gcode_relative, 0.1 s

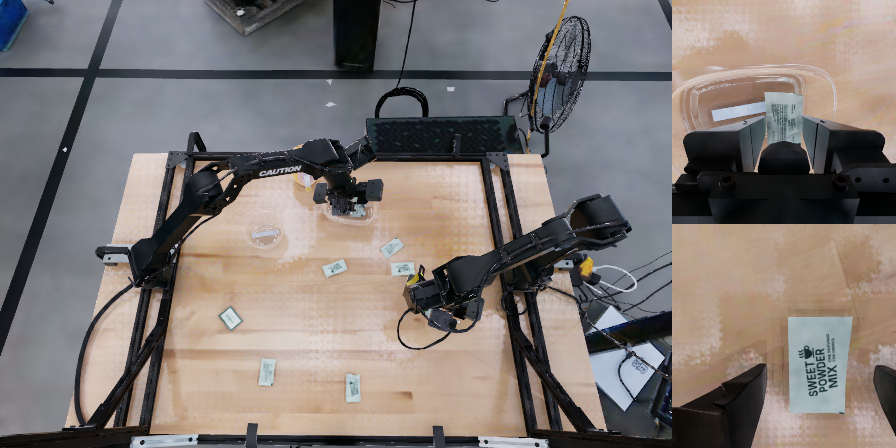R -65 -244 21, 1 1 -100, 33 94 1, 56. L 194 -50 50, -6 -37 -93, -14 -92 38, 31. Camera -302 6 1020, 41 0 -91, 1 -100 0

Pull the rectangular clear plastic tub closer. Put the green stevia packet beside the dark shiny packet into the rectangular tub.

T1 G91 G1 X-0.2 Y0.3 Z-1.0 A0.0 B0.0 C0.0 S56.1
T2 G91 G1 X0.0 Y-1.0 Z-4.2 A0.0 B0.0 C0.0 S27.3
